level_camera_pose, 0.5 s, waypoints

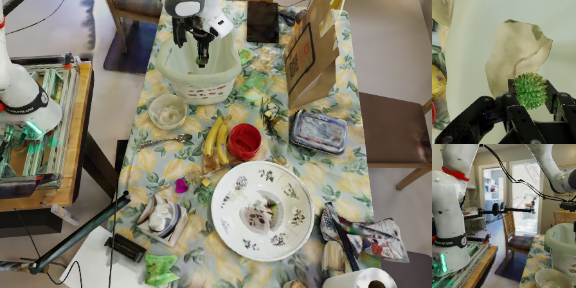R -43 879 780, -11 99 -6, -12 4 99, 35. Camera 1072, 1 89 45, 100 -1 0
R489720445489599494488504599035

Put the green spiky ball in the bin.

R493740446490599494488505599000
